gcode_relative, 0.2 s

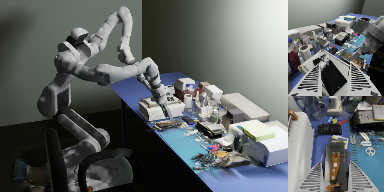R 620 15 60, 28 24 -93, 65 -76 0, 78. L 494 148 187, 75 -13 -65, -17 -99 0, 85. Camera 1066 -1665 841, -32 88 -34, 94 34 0

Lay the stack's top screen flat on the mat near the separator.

T1 G91 G1 X-0.5 Y0.5 Z-4.0 A-0.6 B0.3 C0.1 S78.9
T2 G91 G1 X-0.5 Y0.0 Z-0.5 A0.0 B0.0 C0.0 S85.8
